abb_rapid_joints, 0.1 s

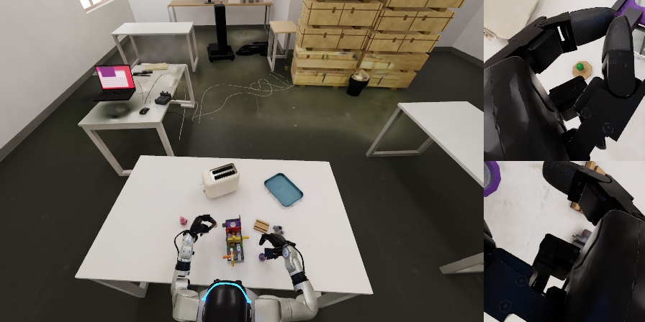R joints -3 -60 15 -11 0 9 33, 253 -152 73, -29 49 -82, 90 44 -6, 61, tips 1 48 133, -1 121 129, -40 44 61. L joints -13 23 0 -6 -8 35 -15, 354 103 125, 13 -97 -22, -99 -13 0, 0, tips 0 -85 126, 1 -87 128, -41 -42 56. Camera -64 -54 1088, 67 3 -74, 4 -100 0
T_ROB_R: MoveAbsJ [-3.2,-59.6,14.9,-11.4,0.3,8.8,32.9], vmax, fine, tool0;
T_ROB_R: g_MoveTo 61.0;
T_ROB_R: Set_thumb [1.3,48.3,133.2];
T_ROB_R: Set_index [-1.2,120.6,128.9];
T_ROB_R: Set_middle [-40.1,44.5,60.9];
T_ROB_L: MoveAbsJ [-13.5,22.6,0.3,-5.6,-8.5,35.2,-15.1], vmax, fine, tool0;
T_ROB_L: g_MoveTo 0.0;
T_ROB_L: Set_thumb [0.1,-85.2,125.7];
T_ROB_L: Set_index [0.7,-87.4,128.1];
T_ROB_L: Set_middle [-40.8,-41.9,55.8];

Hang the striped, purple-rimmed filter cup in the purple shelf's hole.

T_ROB_R: MoveAbsJ [4.9,-62.8,10.4,-18.9,-0.6,9.4,28.1], vmax, fine, tool0;
T_ROB_R: g_MoveTo 58.1;
T_ROB_R: Set_thumb [1.1,47.7,133.2];
T_ROB_R: Set_index [-1.4,121.1,128.9];
T_ROB_L: MoveAbsJ [-13.1,23.5,1.3,-5.7,-8.5,36.2,-14.5], vmax, fine, tool0;
